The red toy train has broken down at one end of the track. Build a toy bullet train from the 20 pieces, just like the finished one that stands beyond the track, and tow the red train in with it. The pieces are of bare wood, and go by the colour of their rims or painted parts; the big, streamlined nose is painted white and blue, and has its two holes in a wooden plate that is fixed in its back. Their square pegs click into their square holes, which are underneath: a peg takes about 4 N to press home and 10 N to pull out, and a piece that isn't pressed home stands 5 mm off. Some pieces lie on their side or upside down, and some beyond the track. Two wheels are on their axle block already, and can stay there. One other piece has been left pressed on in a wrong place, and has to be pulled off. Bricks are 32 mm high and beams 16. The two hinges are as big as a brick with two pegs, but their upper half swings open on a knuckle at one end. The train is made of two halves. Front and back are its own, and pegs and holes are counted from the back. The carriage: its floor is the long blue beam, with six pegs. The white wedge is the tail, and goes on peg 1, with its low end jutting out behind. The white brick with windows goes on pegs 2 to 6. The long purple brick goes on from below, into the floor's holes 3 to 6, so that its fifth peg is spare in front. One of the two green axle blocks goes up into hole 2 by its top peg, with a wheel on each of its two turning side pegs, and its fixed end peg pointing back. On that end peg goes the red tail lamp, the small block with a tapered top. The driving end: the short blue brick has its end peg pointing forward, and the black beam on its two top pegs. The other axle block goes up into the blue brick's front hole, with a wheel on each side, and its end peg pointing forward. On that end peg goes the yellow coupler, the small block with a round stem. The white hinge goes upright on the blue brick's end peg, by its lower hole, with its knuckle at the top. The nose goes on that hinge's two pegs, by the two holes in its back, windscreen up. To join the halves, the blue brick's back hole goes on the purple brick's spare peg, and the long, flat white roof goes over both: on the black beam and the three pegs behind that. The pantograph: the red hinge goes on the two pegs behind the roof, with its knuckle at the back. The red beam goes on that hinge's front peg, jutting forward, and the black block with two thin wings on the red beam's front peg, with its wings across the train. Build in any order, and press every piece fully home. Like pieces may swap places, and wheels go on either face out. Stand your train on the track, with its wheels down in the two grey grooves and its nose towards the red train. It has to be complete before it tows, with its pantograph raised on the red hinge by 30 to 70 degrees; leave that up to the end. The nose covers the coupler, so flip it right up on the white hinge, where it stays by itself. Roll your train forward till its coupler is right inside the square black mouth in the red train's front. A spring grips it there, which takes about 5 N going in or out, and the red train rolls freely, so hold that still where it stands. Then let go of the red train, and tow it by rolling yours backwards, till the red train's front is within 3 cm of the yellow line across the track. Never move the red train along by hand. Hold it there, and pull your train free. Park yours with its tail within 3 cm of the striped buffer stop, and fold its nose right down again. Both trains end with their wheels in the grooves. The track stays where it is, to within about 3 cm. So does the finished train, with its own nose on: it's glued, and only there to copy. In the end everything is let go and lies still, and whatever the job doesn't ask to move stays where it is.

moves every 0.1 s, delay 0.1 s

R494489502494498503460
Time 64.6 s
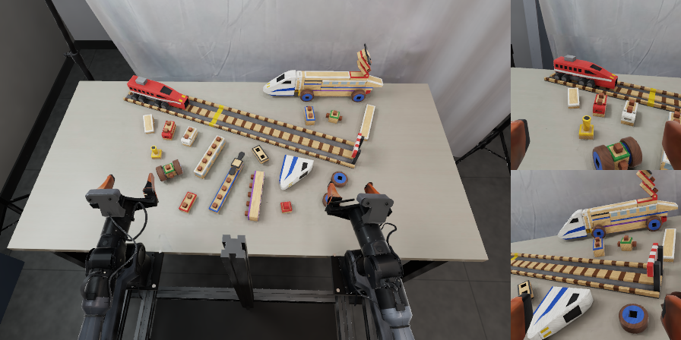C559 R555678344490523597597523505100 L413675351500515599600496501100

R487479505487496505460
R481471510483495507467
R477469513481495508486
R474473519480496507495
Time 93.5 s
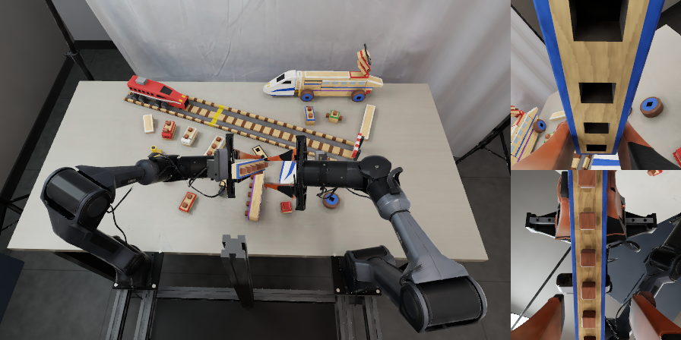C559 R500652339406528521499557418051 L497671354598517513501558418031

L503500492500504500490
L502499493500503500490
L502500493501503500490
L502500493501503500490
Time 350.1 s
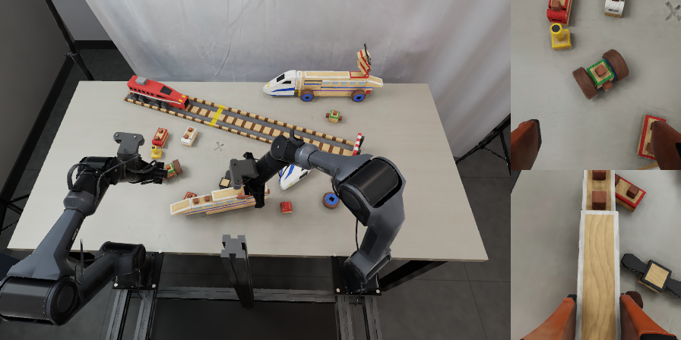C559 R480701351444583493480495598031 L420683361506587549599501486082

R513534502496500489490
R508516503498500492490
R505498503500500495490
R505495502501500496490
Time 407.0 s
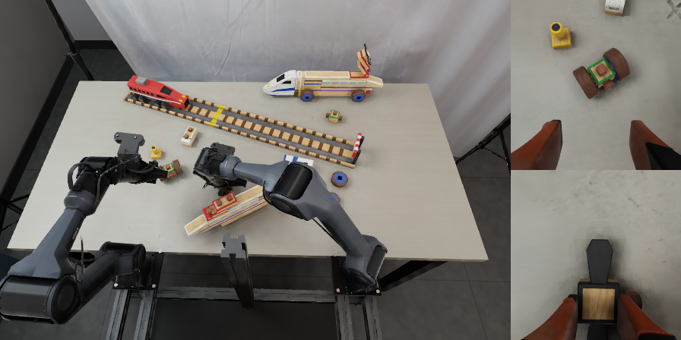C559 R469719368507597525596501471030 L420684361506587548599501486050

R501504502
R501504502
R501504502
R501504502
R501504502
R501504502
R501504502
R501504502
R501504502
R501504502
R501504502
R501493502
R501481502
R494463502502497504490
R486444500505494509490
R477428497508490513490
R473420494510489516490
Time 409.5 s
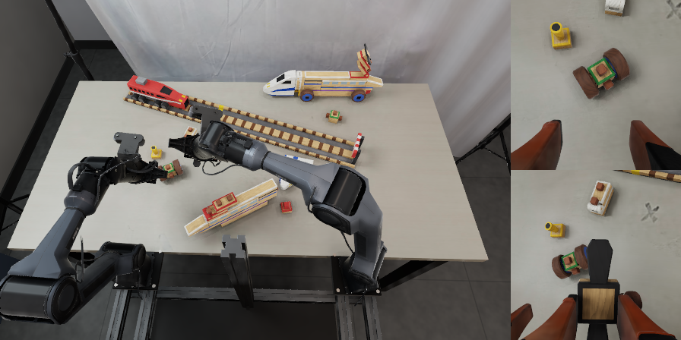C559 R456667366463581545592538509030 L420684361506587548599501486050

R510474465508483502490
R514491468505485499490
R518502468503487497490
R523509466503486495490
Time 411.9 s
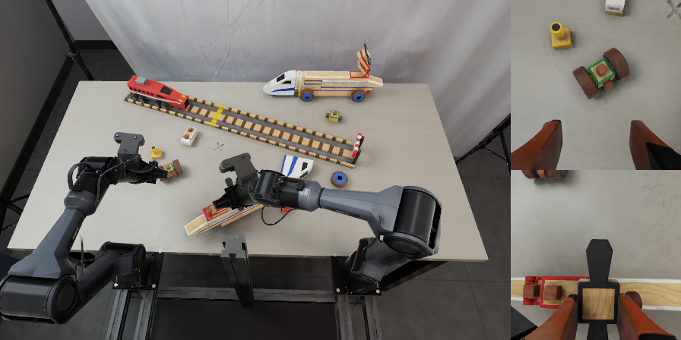C559 R480685341462586535586519547030 L420684361506587548599501486050

R496495494
R496495494
R496495494
R496494494
R496495495
R497495496
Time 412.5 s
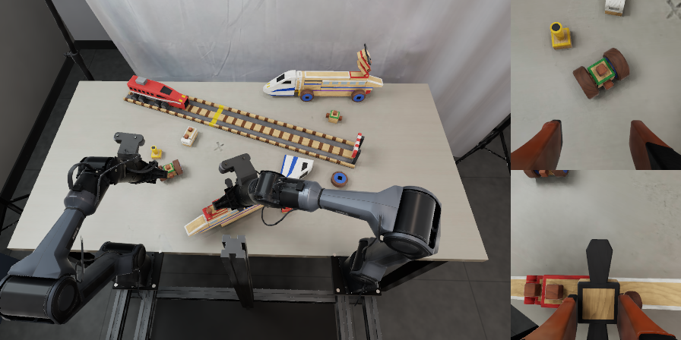C559 R479685341462586535586519547030 L420684361506587548599501486050

R498495498
R499495500
R500496500
hold
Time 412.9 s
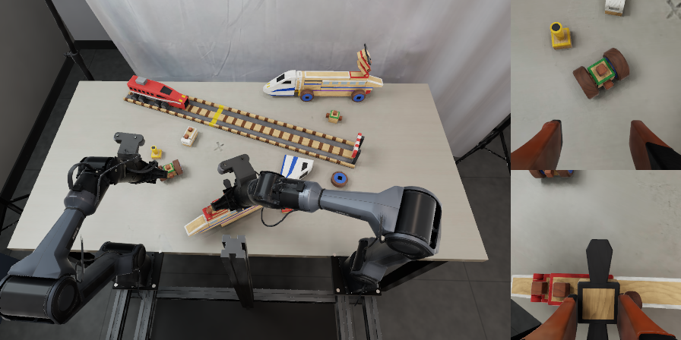C559 R479684340460585535586520548030 L420684361506587548599501486050

hold
hold
hold
hold
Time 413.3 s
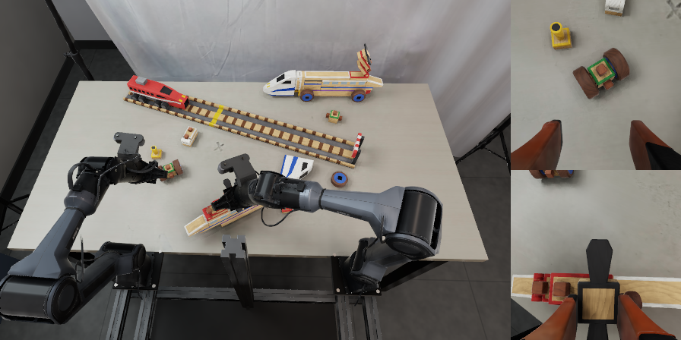C559 R479684340461585535586520547030 L420684361506587548599501486050

hold
R500502500500499501490
R499505500
R499505500
R500505500
R499504500
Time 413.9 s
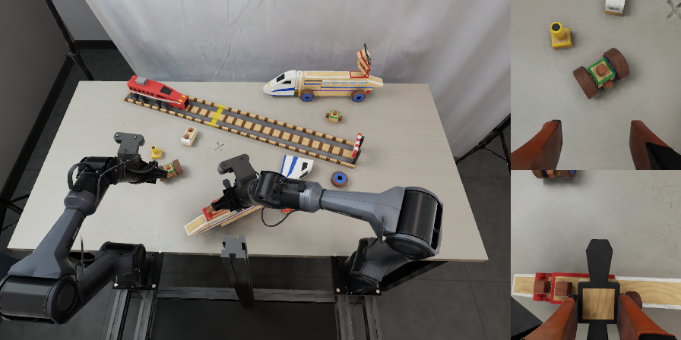C559 R479684340460585534585521548030 L420684361506587548599501486050

R498504500
R496504501
R495504501
R492504502
R491504502
R492504502
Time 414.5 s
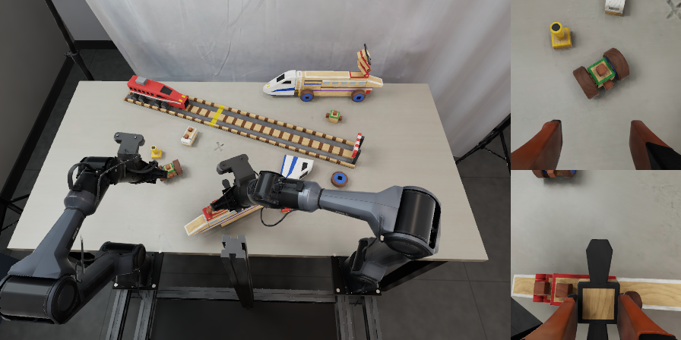C559 R478684340460585534585520548030 L420684361506587548599501486050

R495504502
R496503502
R496503501
R496503501
R496503501
R497502501
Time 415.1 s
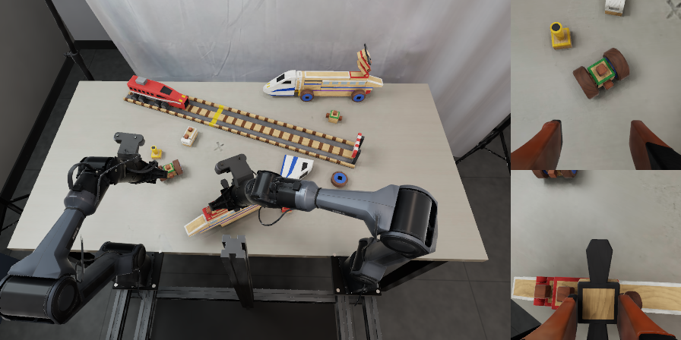C559 R477685340460585534585520549030 L420684361506587548599501486050

R497501501
R498500501
R498499501
hold
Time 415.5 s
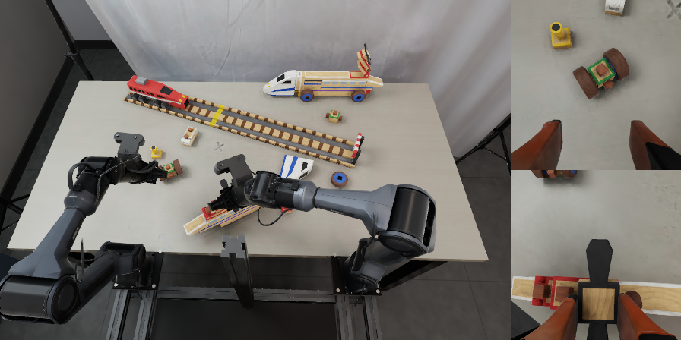C559 R476685340460585534585520548030 L420684361506587548599501486050

hold
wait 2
R499501500499501498490
R498502500497502495490
R499503500496502489490
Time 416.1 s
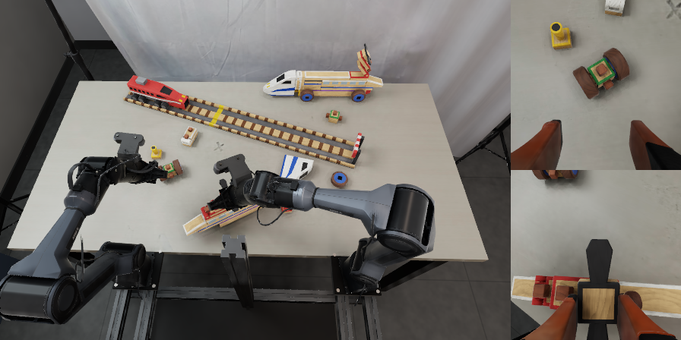C559 R476685341460585534585520548030 L420684361506587548599501486050

R501503499496502485490
R502504497495501483490
R503504496494500481490
R504504495493500481490
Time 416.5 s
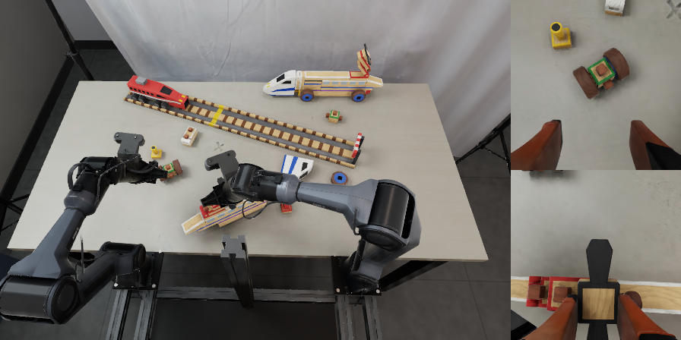C559 R474685342473591532589510545030 L420684361506587548599501486050

R506504494493499481490
R509511493495499487490
R510517492497499492490
R511519492499500496490
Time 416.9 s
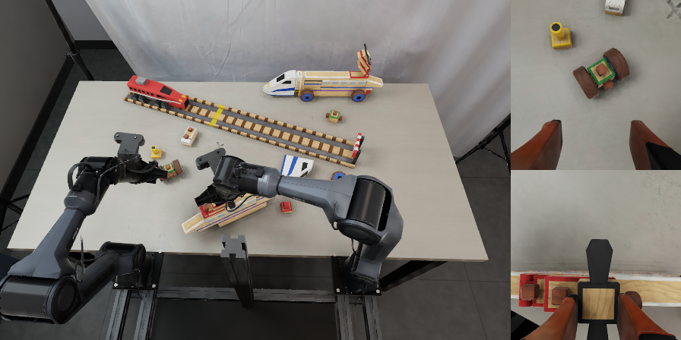C559 R474685342486595527590500544030 L420684361506587548599501486050

R513522491499500497490
R512522492495500496490
R511521494492499495490
R513530492490499488490
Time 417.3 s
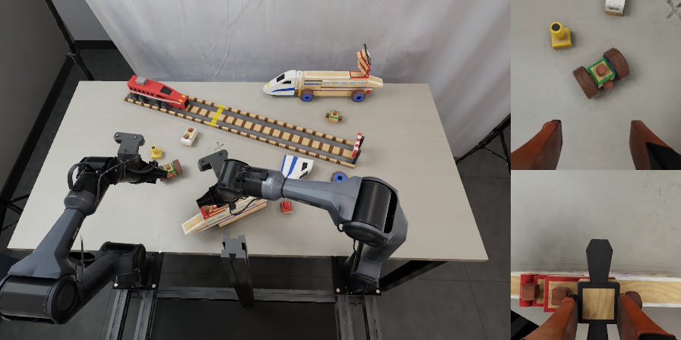C559 R474686342483594529590502544030 L420684361506587548599501486050

R516539489489499483490
R516538488494500482490
R518536487499500483490
R513521490498500489490
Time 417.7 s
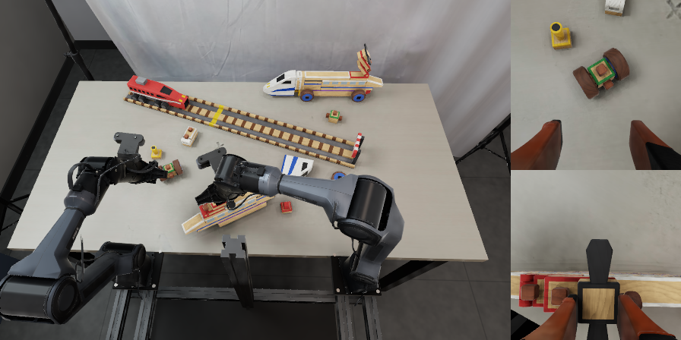C559 R474686342486595527590501544030 L420684361506587548599501486050

R508508494496499495490
R507504496495499496490
R505499495496499496490
R505500495496499496490
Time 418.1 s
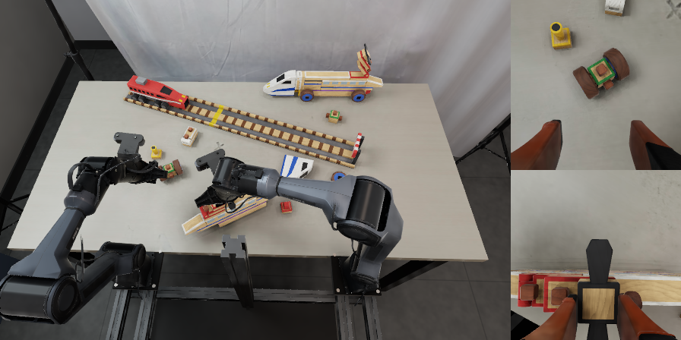C559 R474686342487595527589499545030 L420684361506587548599501486050

R505501496497499497490
R505503497498500498490
R504505498
R504505498
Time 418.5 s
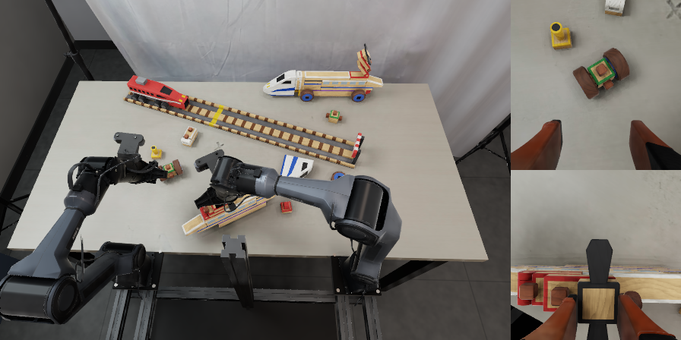C559 R474686341489596526589498546030 L420684361506587548599501486050

R504505498
R504505498
R504504498
R504504498
R504504498
R504503499
R503502499
R503502500
R503501500
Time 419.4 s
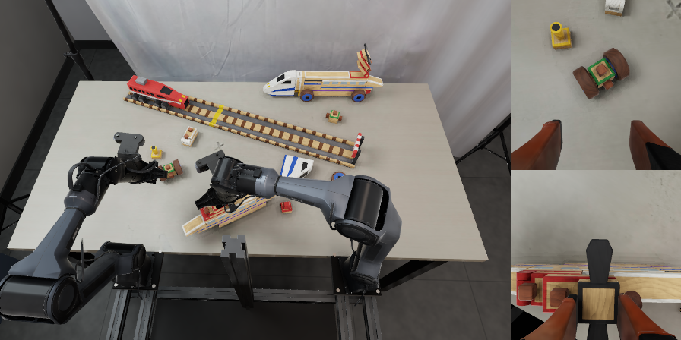C559 R475686340489596525589499545030 L420684361506587548599501486050

R502501500
R502501501
R502500501
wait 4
R502506499499500499490
R502512497497500499490
R503515496496500497490
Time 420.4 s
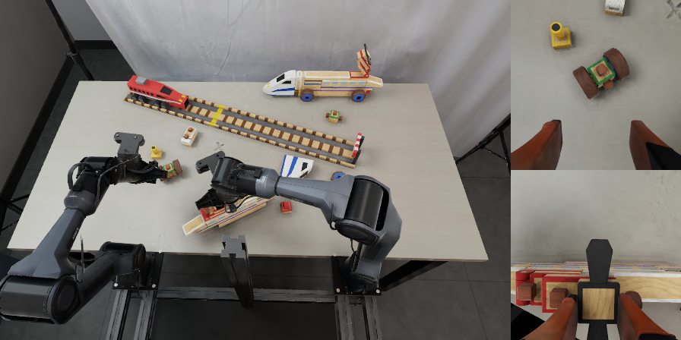C559 R475687340489596524589499545030 L420684361506587548599501486050

R503516495496500494490
R503515495500500494490
R502514495503500495490
R505522493503500497490
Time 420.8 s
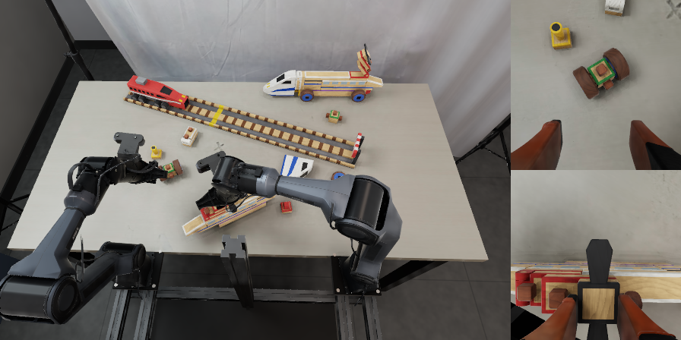C559 R475687340489597524589499545030 L420684361506587548599501486050

R508530492502500499490
R507528493497500500490
R507527494492500499490
R502515496494499496490
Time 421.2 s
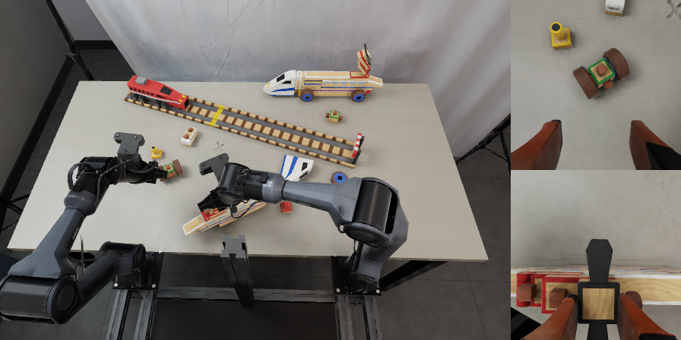C559 R475687340484595528589502545030 L420684361506587548599501486050

R498502499498499494490
R499498499499500494490
R497493499499500496490
R497494499
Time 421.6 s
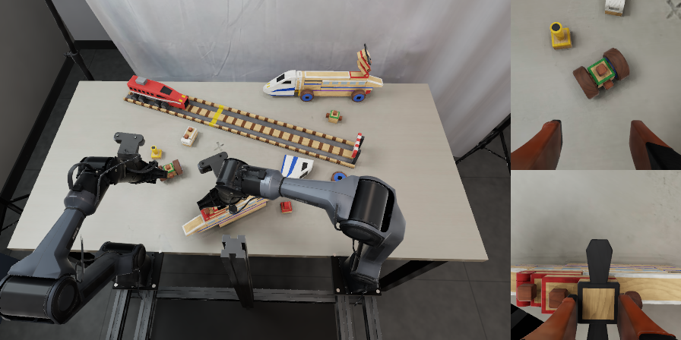C559 R475687340486596525589501545030 L420684361506587548599501486050

R498495499
R498498499
R498500499
R498499499
R498499499
R498499499
R498499499
R498499499
R498499499
R498499499
R498499499
R498499499
R498499499
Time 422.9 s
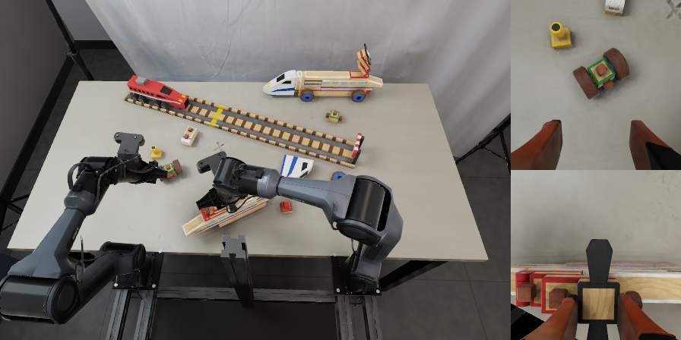C559 R475687340488596524589500545030 L420684361506587548599501486050

hold
hold
R499499501500500501521
R500498501500500501521
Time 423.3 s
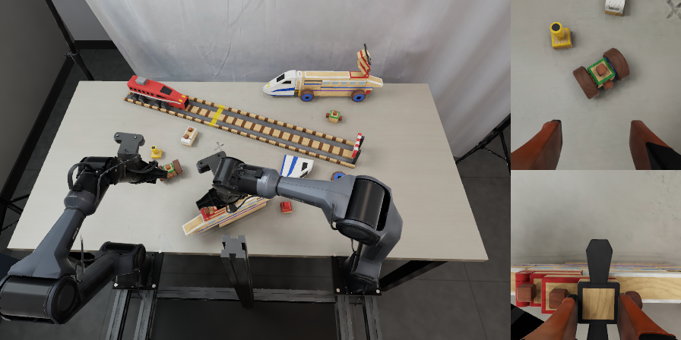C559 R475687340488596524589500545034 L420684361506587548599501486050

R500498500500500501514
hold
R500488497499498502500
R501478496498495502500
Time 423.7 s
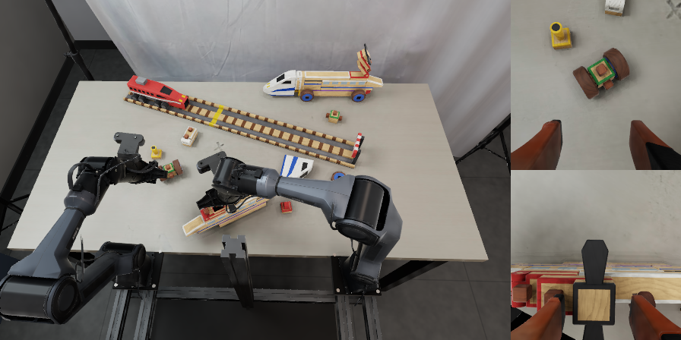C559 R475688340489596524589499545050 L420684361506587548599501486050

R498474498497487503495
R496473502496481504495
R497476506497478505500
R497478507498477506500
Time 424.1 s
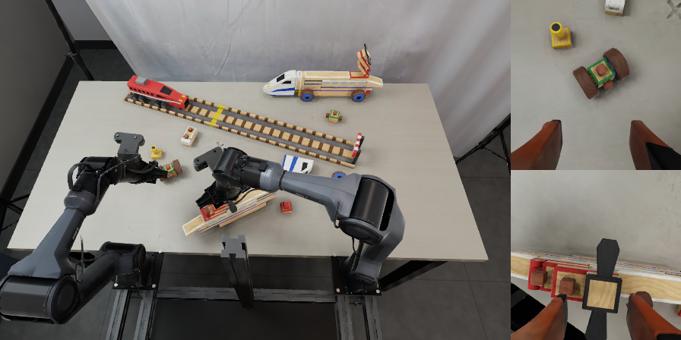C559 R474682340484597518582502558046 L420684361506587548599501486050

R496479507499476507500
R496479507499476508500
R497480507500476508500
R498481507501476508500
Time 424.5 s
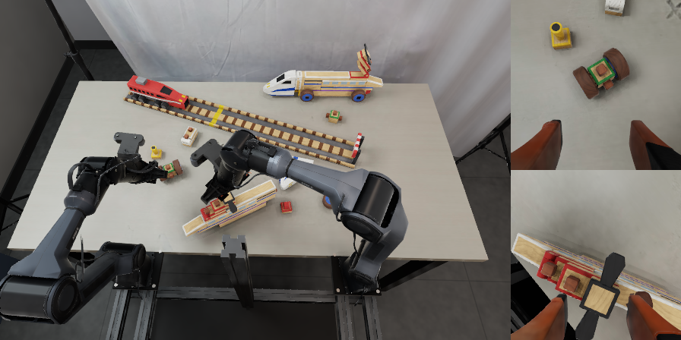C559 R473678342475596510564508577046 L420684361506587548599501486050

R500483506501476509500
R501485506502476509500
R503487505502476510500
R504490504502476509500
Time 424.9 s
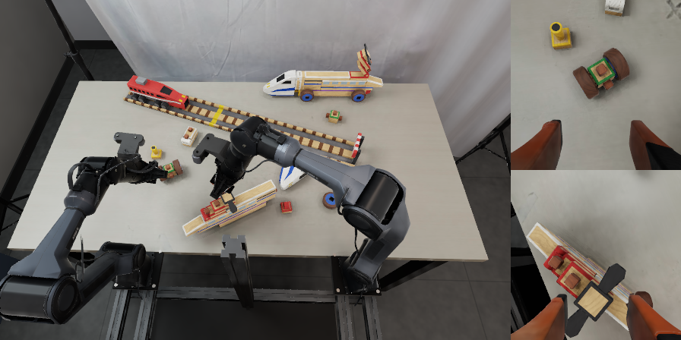C559 R473674345466594502540513591046 L420684361506587548599501486050

R507494502502476509500
R509498501502476509500
R510502500502477510500
R511503500502477511500
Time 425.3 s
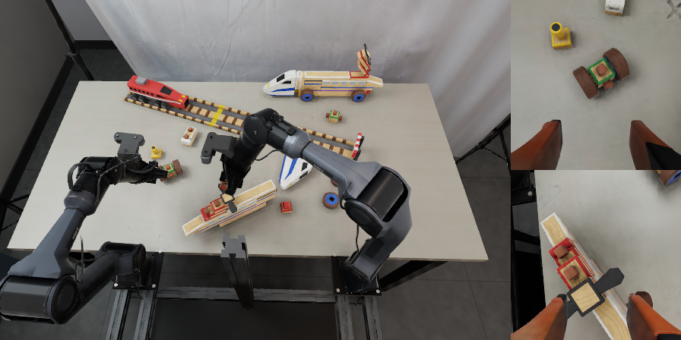C559 R475674346458591493513514598046 L420684361506587548599501486050

R512506499502477512500
R512508499502478513500
R512510499502479515500
R512512499502480516500
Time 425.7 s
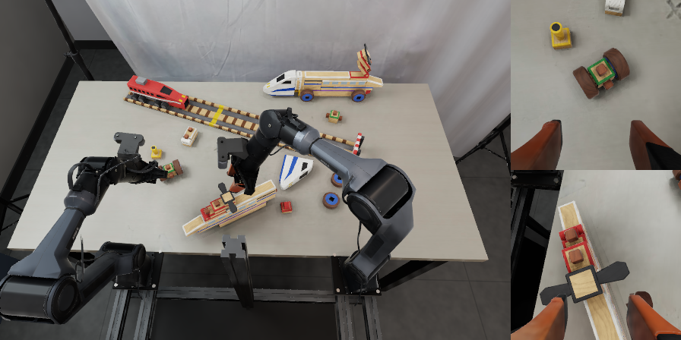C559 R478678346451585482486512598046 L420684361506587548599501486050

R512513500503482517500
R510514500502485516500
R508512500502488514500
R503510499501492511500
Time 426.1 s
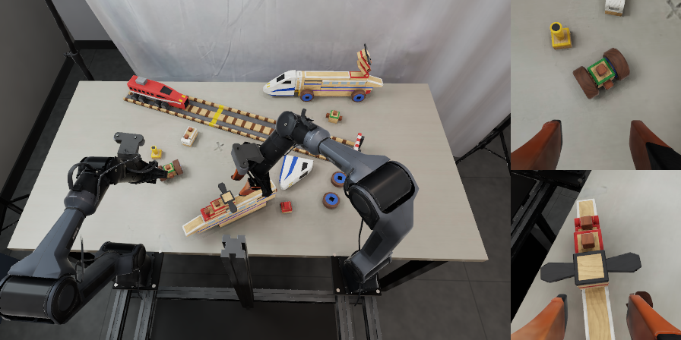C559 R482683346442577474465505594046 L420684361506587548599501486050

R500507499500494508500
R498506498499496507500
R498506499498497506500
R499507498498497506500
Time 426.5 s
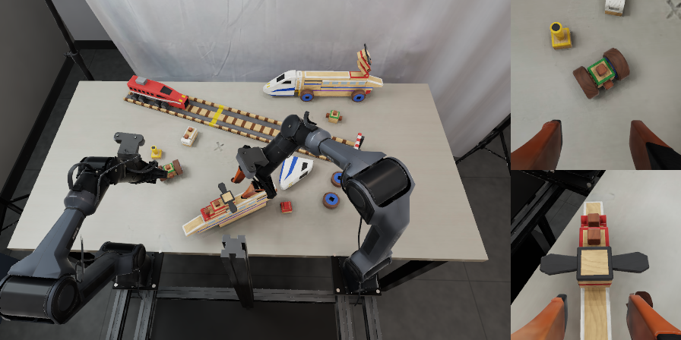C559 R482686345438572470458501591046 L420684361506587548599501486050

R499507498498497506500
R499504498498498505500
R500501499498499504500
hold
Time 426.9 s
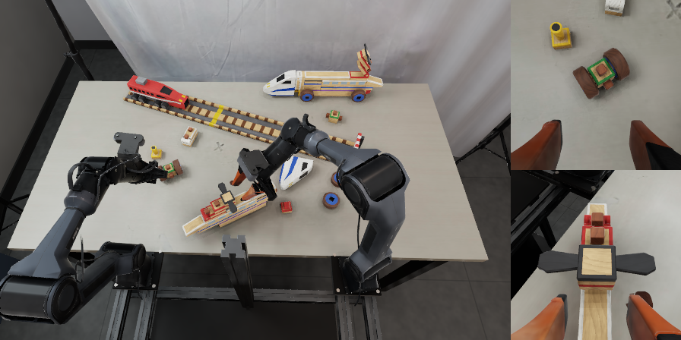C559 R482688345436569467454500589046 L420684361506587548599501486050

R501498499
R501498499
R501498499
hold
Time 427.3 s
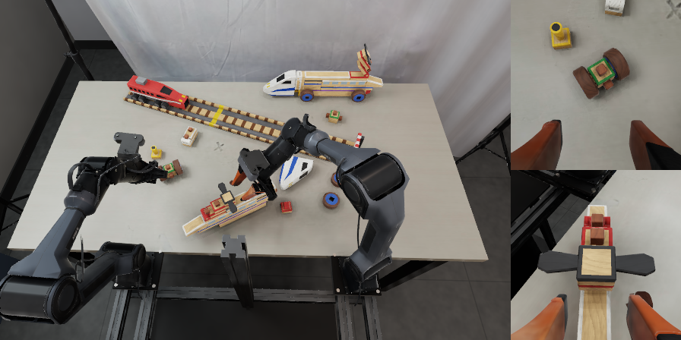C559 R482688345435568467454500589046 L420684361506587548599501486050

hold
hold
hold
hold
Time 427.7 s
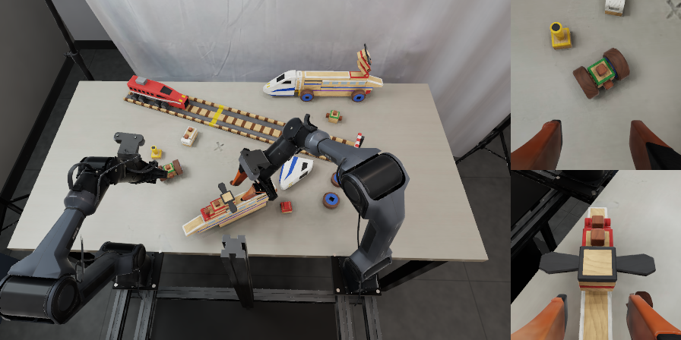C559 R482688345434567466454500589046 L420684361506587548599501486050

R490509494
R481519489
R479518490
R482513493
R485498495
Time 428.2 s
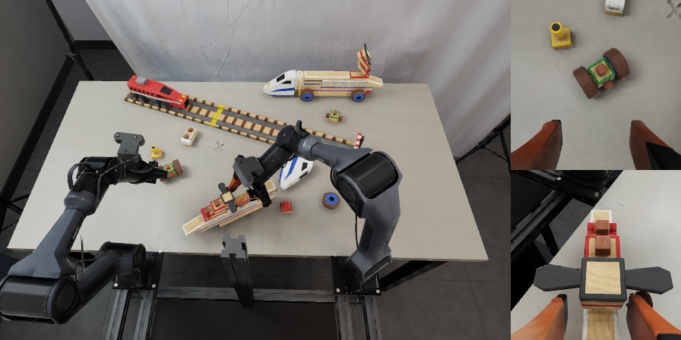C559 R477692341434567465454501589046 L420684361506587548599501486050

R487488496
R485482495
R482477494
R480476492503500501500
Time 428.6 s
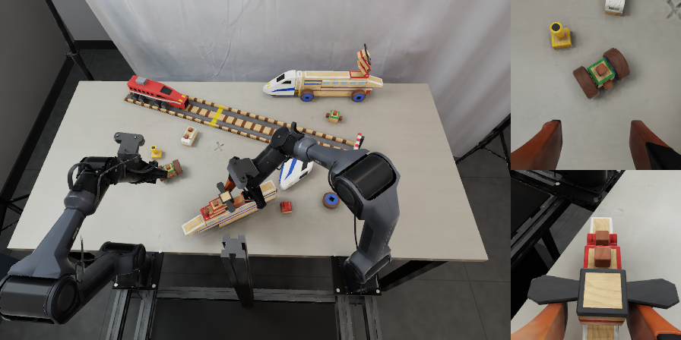C559 R474691340435567465455502589046 L420684361506587548599501486050

R479477491
R479480491
R478481491
R478485491
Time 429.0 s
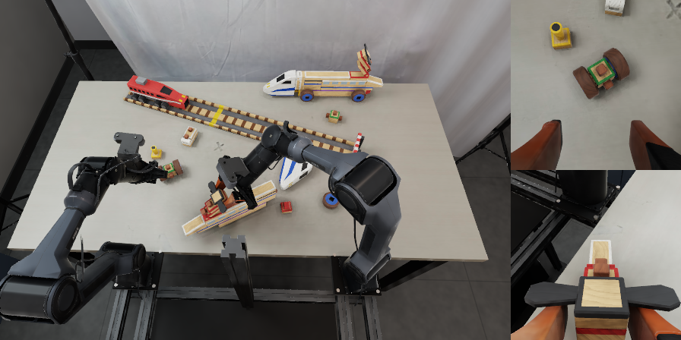C559 R468685337435567465454502589046 L420684361506587548599501486050

R478487491503500501500
R484491495503501501500
R490493498
R495497502
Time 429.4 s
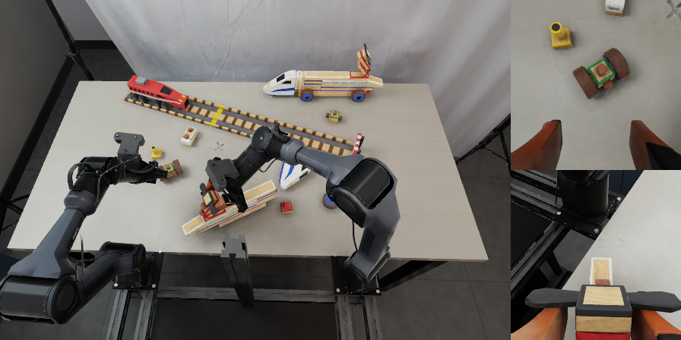C559 R463683334435567465454502589046 L420684361506587548599501486050

R498498504
R513484512
R528470519
R525472516
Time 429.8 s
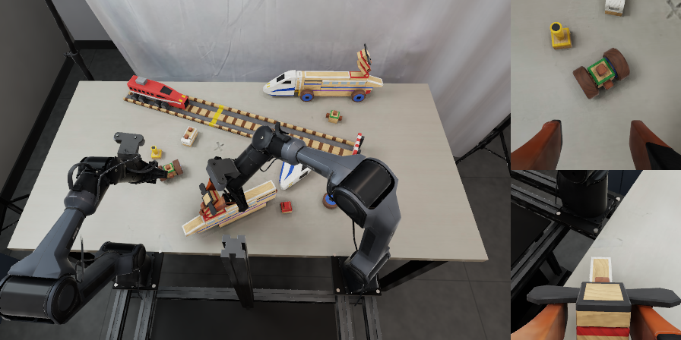C559 R465681335434567465455502589046 L420684361506587548599501486050

R514481509
R504491503
R500495502
R500495502
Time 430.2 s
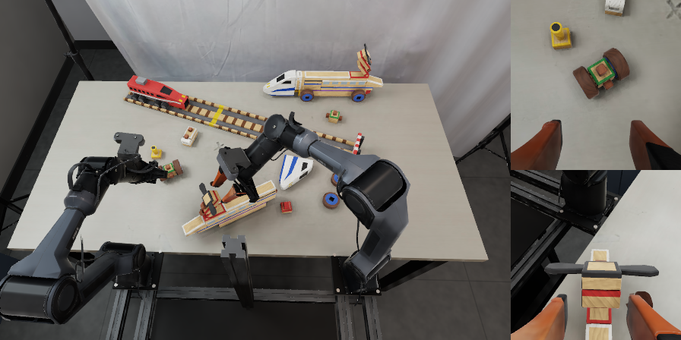C559 R470676338434567465454501589046 L420684361506587548599501486050

R499495502
R499496502
R499497502
hold
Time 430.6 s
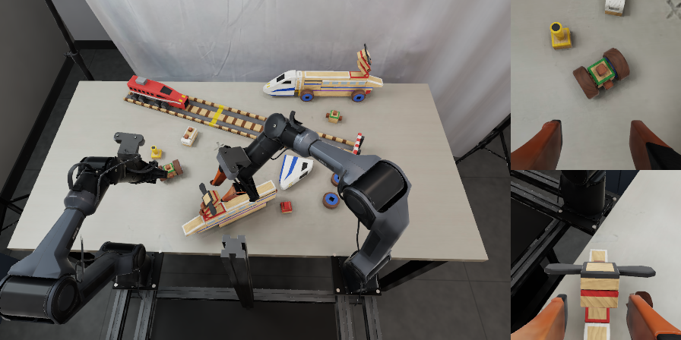C559 R470675338434567466454500589046 L420684361506587548599501486050

hold
hold
hold
L500503503497506503521
L499507507494513506521
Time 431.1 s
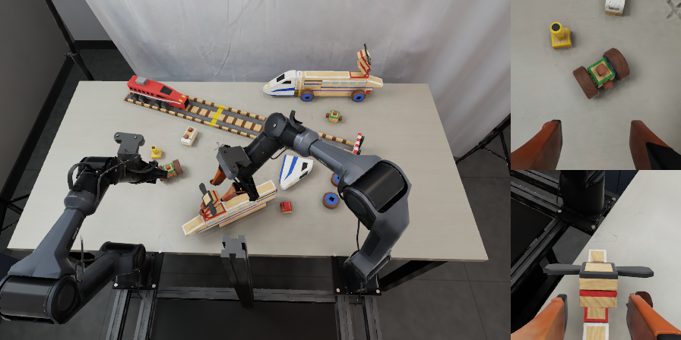C559 R470675338434567466454500589046 L420684361506587548599502485056

L498509510492519508510
L497510511492521508500
L497511511492522507500
L498512510492523506500
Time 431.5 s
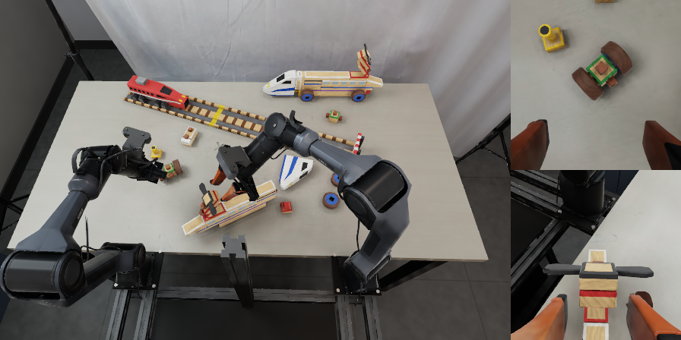C559 R470675338434567466454500589046 L419687364506592540594508467071

L498512511492523505500
L498512511492523504500
L497513510493524503500
L497514510493524502500
